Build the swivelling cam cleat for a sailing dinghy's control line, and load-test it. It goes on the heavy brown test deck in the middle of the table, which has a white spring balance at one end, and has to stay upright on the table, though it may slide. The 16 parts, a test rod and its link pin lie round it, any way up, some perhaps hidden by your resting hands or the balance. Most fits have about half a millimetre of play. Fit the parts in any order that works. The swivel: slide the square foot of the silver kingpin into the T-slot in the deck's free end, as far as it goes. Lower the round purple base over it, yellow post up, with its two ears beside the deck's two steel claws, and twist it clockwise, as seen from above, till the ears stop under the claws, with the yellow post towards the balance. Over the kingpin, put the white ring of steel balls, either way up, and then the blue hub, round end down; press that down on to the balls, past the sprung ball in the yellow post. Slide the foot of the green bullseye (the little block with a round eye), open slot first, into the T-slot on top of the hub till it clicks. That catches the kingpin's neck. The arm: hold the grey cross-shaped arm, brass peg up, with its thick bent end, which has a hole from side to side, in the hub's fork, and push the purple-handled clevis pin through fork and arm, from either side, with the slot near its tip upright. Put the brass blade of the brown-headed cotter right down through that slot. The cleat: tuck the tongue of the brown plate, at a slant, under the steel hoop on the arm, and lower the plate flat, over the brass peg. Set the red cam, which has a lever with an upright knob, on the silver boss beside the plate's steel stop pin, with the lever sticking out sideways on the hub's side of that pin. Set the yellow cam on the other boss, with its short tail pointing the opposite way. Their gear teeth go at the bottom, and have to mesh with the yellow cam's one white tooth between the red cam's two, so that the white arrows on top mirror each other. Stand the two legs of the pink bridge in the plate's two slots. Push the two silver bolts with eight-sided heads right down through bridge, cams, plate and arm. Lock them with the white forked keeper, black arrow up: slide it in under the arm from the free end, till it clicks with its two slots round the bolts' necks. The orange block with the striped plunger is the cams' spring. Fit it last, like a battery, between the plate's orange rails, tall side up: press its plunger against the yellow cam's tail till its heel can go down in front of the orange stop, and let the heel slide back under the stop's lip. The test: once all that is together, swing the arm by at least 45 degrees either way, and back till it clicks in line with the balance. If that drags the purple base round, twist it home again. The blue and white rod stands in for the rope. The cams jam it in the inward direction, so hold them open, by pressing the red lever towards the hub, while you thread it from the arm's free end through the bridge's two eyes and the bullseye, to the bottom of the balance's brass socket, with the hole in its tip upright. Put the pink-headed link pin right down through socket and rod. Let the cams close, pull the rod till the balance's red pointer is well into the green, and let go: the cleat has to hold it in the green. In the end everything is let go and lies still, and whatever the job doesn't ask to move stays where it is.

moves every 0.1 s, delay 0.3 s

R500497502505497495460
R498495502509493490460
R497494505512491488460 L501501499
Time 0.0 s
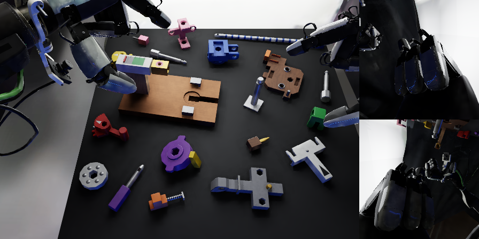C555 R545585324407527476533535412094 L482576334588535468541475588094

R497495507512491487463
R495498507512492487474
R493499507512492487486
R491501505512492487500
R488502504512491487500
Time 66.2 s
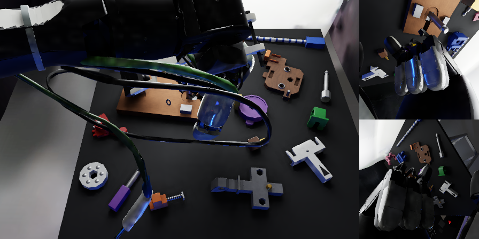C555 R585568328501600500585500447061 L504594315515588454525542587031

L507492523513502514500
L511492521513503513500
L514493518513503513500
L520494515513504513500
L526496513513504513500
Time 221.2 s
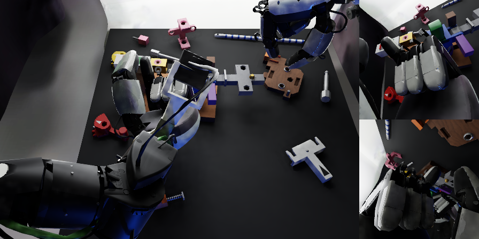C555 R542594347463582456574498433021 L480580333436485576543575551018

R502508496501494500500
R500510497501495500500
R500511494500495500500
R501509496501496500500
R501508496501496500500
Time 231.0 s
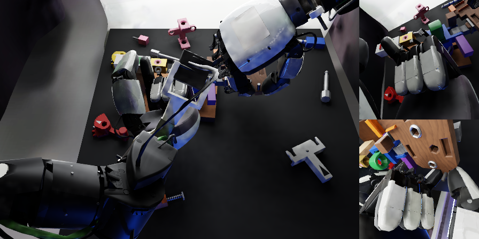C555 R527594328512586451599487501009 L480580333436485576543575551019

R500503499500500507496
R502505498499501508496
R502505498499501507496
R503505499500501507496
R503505499500501507496
R502503499499501504496
R502501499
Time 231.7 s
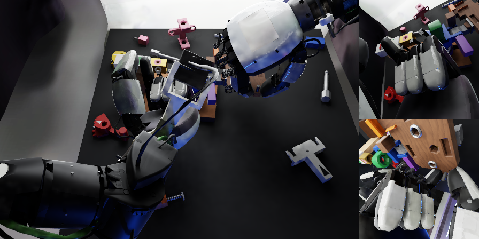C555 R527596329501588453600499500009 L480580333436485576543575551019

hold
hold
R501501500500500500514
R501501500500500500514
R501501500500500500511
R500500500500500500507
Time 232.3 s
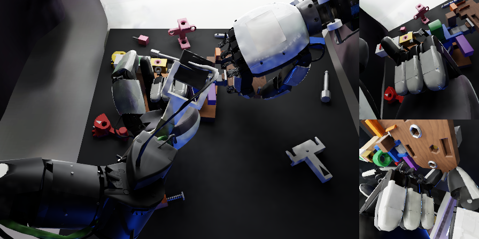C555 R527597328497588452600503499009 L480580333436485576543575551019

R500500500500500500505
R500500500500499500505
hold
R500496500
R499491501
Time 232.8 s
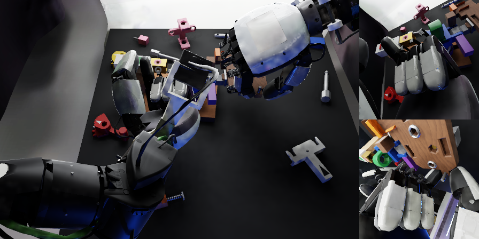C555 R528597329497588452600503499013 L480580333436485576543575551019

R500479501
R499468502
R500475502
R501488503
R502498501
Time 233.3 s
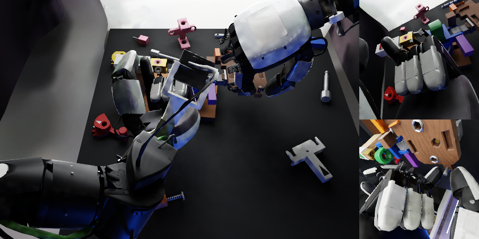C555 R527591328498587451600502500013 L480580333436485576543575551019

hold
hold
hold
L505490499502504506530
L510479499503507512530
L509478500504508514525
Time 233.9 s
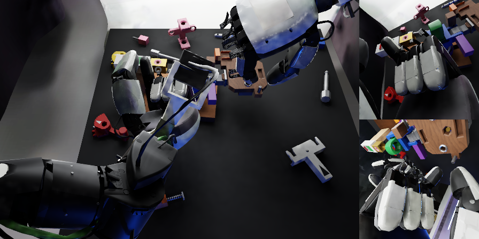C555 R527588329497588452600503500013 L480580333436485576543575551019

L507480502505508514515
L505485504505508515510
L505487504505508515507
L504489504504508515506
L504491505504508516505
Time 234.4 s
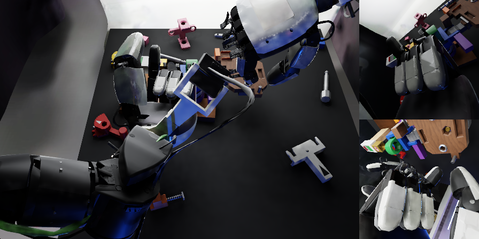C555 R527588329497588452600503500013 L484573334455465582529581551044

L504493504504508515500
L504494503504508515500
L505495502504509516500
L504496501505508516500
L504497501505508516500
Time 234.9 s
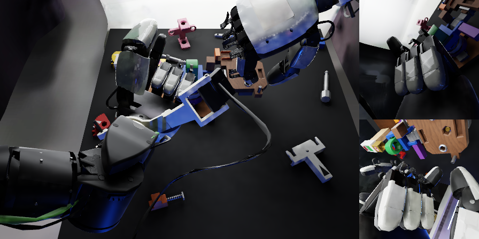C555 R527588329497588452600503500013 L488570335477451584516583553045

L504498500504508516500
L503499500503508516500
L502500500504508516500
L501501500504507516500
L501502499504507516500
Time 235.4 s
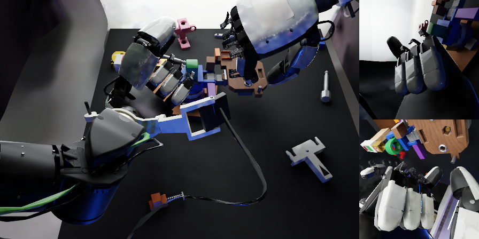C555 R527588329497588452600503500013 L492569334507443582501582557045

L500503499503507516500
L500504498503508517500
L498504499504508516500
L497505499504507516500
L496506498504507517500
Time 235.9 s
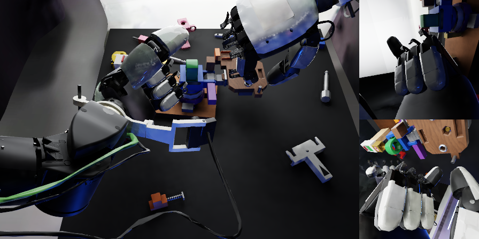C555 R527588329497588452600503500013 L495571333536444575486576563045

L496507498503507516500
L495507498503507516500
L494508497503507517500
L493508497503507517500
L492509497503507516500
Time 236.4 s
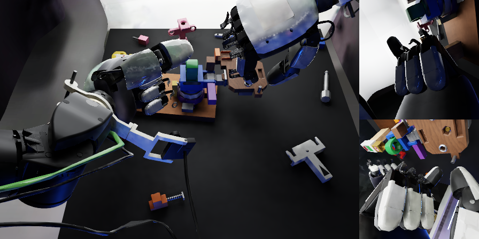C555 R527588329497588452600503500013 L495575331561454565475566571045

L491509497503508516500
L490509497503508517500
L488509498503507517500
L487509498503506517500
L486510498503507517500
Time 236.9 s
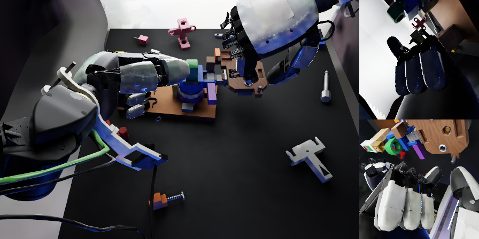C555 R527588329497588452600503500014 L492581328583475551467552579045

L485510498502507517500
L484510498502507517500
L483508498502506517500
L481508498502506517500
L481507499503506516500
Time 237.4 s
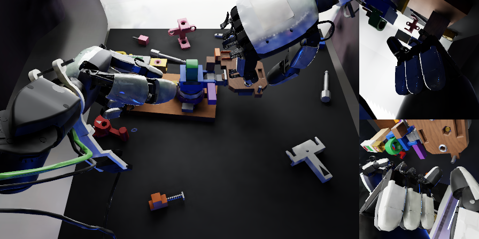C555 R527588329497588452600503500014 L486587326592501538464537586045

L480507499503507516500
L479508498502507517500
L477507499502506518500
L476506499502506518500
L476505499502506517500
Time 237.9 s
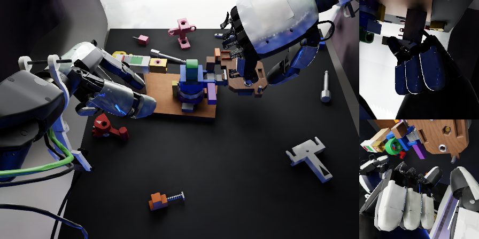C555 R527588329497588452600503500014 L479591325593525528466524591045

L475505499501506517500
L474505499501506517500
L474504499502506516500
L483502500501504510500
L484502500501503510500
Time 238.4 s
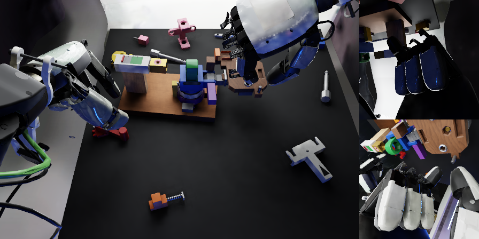C555 R527588329497588452600503500014 L468596324583553518472511595045

L484503500501504511500
L484503500501504510500
L489502500500502506500
L491503500500501505500
L493504501500502506500
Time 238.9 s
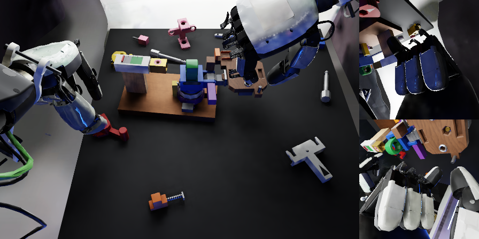C555 R527588329497588452600503500014 L460597324572568513478504598045

L493505501500502506500
L494505501500502505500
L495506500500502505500
L494506500501502506500
L496504500500502504500
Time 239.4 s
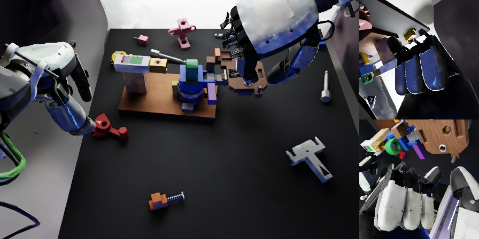C555 R527588329497588452600503500014 L455599324564576511482501598045

L498502500
hold
hold
hold
L506507501
